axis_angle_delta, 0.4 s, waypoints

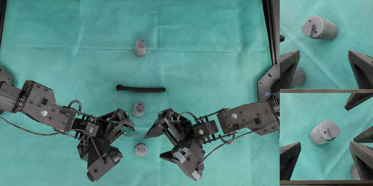R -152 -45 87, -24 67 -71, 68 63 37, 65. L -143 35 74, -21 -60 -77, -60 70 -38, 65. Camera -167 30 794, 22 -5 -98, 1 -100 5

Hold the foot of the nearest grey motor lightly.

right position: 0.7 -0.6 -4.5; rotation: 0.36 0.82 -0.45 33.6; gripper: 5.9
left position: -1.0 -3.6 2.5; rotation: 0.33 -0.55 -0.76 45.5; gripper: 6.2
